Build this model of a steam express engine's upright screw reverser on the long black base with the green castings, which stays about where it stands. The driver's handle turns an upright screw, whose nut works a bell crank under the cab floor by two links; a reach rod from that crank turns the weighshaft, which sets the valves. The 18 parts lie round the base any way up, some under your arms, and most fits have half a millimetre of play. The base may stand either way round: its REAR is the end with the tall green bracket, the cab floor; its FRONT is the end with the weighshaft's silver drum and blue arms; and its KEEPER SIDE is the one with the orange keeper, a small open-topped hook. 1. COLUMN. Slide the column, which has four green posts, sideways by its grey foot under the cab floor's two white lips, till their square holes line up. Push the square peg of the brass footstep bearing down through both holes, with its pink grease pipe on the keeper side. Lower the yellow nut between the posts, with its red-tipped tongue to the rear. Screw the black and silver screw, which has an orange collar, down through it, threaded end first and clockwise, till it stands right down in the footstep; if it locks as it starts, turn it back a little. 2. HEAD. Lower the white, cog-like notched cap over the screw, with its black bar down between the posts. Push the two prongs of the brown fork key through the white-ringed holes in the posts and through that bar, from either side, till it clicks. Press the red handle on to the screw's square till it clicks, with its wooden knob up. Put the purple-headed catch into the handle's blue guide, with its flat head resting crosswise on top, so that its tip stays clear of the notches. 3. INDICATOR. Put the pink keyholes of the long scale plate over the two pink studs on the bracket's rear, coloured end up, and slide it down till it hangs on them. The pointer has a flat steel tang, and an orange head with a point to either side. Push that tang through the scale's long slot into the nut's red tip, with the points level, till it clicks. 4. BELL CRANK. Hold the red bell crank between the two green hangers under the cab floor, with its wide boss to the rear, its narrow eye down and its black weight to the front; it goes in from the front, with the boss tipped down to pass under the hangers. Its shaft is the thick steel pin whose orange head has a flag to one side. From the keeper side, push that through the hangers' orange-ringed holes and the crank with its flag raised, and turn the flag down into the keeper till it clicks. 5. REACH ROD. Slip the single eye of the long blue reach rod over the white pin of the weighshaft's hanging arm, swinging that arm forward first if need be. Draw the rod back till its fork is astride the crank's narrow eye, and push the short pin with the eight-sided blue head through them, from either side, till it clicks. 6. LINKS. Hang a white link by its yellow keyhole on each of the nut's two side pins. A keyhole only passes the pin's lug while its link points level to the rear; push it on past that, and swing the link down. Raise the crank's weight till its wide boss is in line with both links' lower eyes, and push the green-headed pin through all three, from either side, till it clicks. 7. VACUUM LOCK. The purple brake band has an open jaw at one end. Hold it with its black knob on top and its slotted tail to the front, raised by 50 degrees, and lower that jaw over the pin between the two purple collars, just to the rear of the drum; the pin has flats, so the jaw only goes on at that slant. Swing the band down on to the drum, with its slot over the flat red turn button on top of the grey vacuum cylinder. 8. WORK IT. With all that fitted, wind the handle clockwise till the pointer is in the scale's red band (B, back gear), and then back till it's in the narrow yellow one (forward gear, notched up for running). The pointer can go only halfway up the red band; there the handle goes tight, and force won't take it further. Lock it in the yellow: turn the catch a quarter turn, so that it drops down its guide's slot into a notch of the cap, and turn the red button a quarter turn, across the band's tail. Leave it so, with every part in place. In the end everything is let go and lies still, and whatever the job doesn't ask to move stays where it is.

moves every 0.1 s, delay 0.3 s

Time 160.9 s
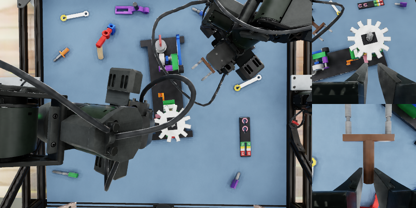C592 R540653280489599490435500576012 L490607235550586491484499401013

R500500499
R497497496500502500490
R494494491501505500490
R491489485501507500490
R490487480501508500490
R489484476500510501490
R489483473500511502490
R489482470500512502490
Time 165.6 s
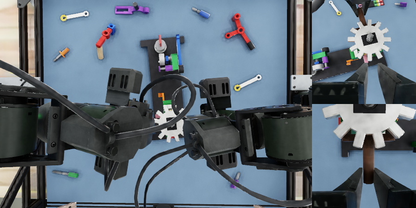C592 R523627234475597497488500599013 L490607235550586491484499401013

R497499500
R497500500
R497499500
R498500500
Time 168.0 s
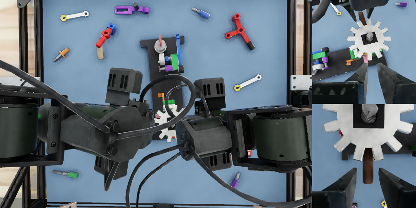C592 R520625234476597497489500599027 L490607235550586491484499401013

R506477501
R504485500
R501495500
hold
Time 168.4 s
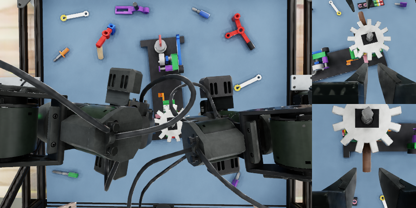C592 R522618234475597497489500599027 L490607235550586491484499401013

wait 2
R500501499502501502500
R500500498507503507500
R499499496511506514500
R499496494513508519500
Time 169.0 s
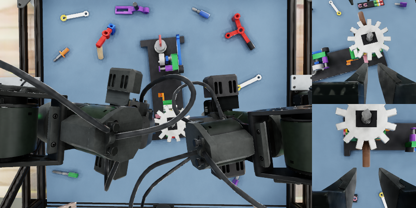C592 R522616234475597497489500599027 L490607235550586491484499401013

R501494494512509521500
R503494495509509520500
R503495497505506514500
R502498499502503506500
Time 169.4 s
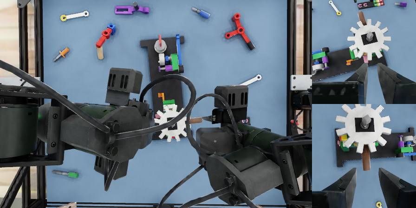C592 R522615232457589514498484599027 L490607235550586491484499401013

hold
hold
hold
hold
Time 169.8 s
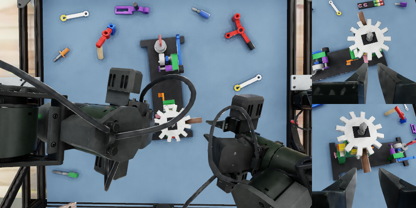C592 R523614231444580523508478597027 L490607235550586491484499401013

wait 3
L500504506500497501500
L501516524498489505500
L499532548496479510500
L492547569495469514500
L482557582493461516500
L469563588492456517500
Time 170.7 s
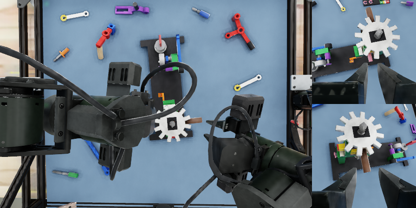C592 R523614231444580523508478597027 L490611241547588495494497400013

L455564586491454517500
L444562578491455517500
L440555563492458516500
L443546547493464513500
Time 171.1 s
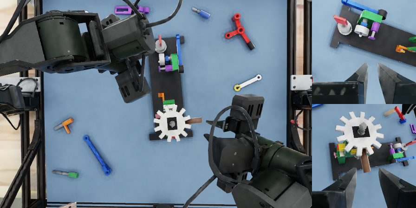C592 R523614231444580523508478597027 L480633273527596506548492413013

L453534531494472510500
L470520517496483506500
L488508506498493502500
L498502501
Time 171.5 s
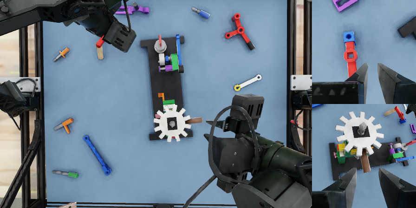C592 R523614231444580523508478597027 L457653297504600504588498452013

hold
hold
hold
hold
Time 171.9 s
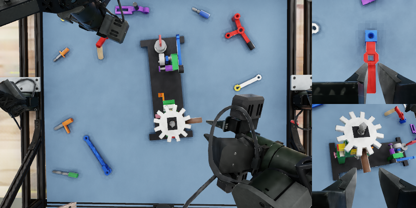C592 R523614231444580523508478597027 L452657300500600502592500462013

hold
L500504499500500500527
L500508500500501500527
L499510499500501500517
L500510500
L500506500
L500505500
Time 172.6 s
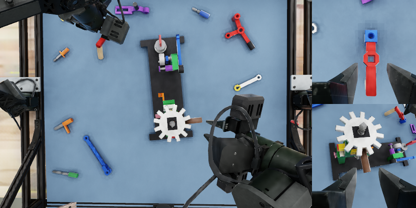C592 R523614231444580523508478597027 L452659300500600502592500461038

L499507500
L500507500
L499506500
L500505500
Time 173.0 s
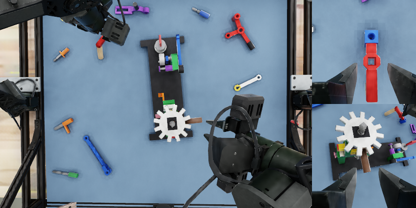C592 R523614231444580523508478597027 L452661300501600502592500461039

L500505500
L500504500
L499505500
L499506500
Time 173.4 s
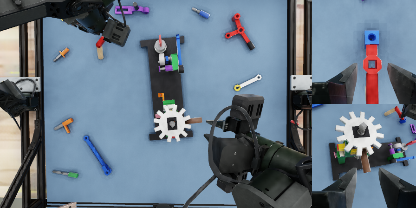C592 R523614231444580523508478597027 L452664300501600502592500461039

L500505500
L500505500
L500504500
L499505500
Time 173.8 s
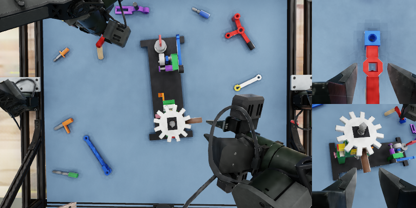C592 R523614231444580523508478597027 L452665300501600502592500461039

L500505501
L499505500
L499503499
hold
